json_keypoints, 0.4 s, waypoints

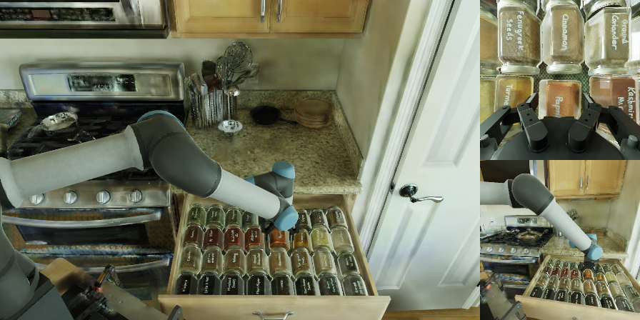R 706 -333 -105, -21 -12 -97, -49 87 0, 74. Camera -99 -640 917, 68 40 -61, 51 -86 0
{"arm": {"points": [730.9, -318.6, 11.2, 729.0, -373.9, -105.2, 682.6, -292.2, -105.3]}}

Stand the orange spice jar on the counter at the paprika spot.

{"arm": {"points": [731.4, -319.5, 18.4, 730.1, -375.1, -98.0, 683.3, -292.8, -98.3]}}
